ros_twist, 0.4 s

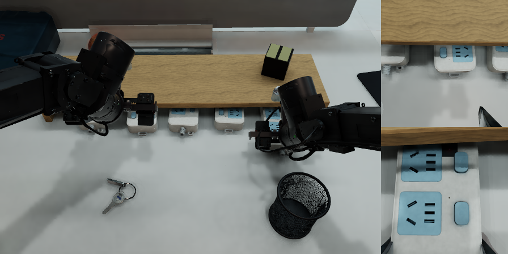R 404 -209 28, 55 -3 -83, -4 -100 0, 69. L 392 143 125, 55 1 -83, 0 -100 -1, 87. Camera -37 0 607, 64 0 -77, -1 -100 0

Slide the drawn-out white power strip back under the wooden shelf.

right_twist: {linear: {x: 0.136, y: -0.007, z: -0.005}, angular: {x: 0.00, y: -0.01, z: 0.00}}
right_gripper: {position: 0.062}
left_twist: {linear: {x: 0.000, y: 0.000, z: 0.000}, angular: {x: 0.00, y: 0.00, z: 0.00}}
left_gripper: {position: 0.088}
